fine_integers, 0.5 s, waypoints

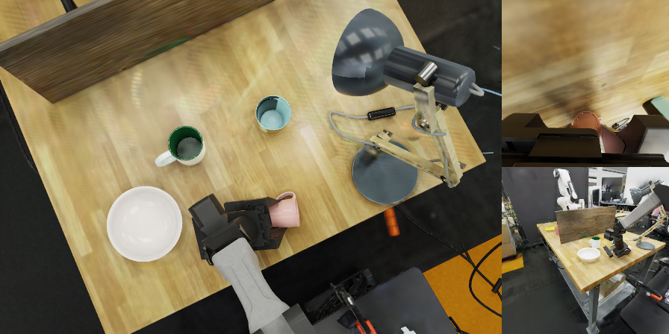R 413 -91 29, 9 -51 -85, 93 -26 26, 54. Camera 388 -4 1135, 13 -7 -99, -48 -88 0
41288,-9109,2921,21458,15152,-3165,5448

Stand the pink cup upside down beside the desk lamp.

41288,-9109,5921,23444,13715,-819,1332
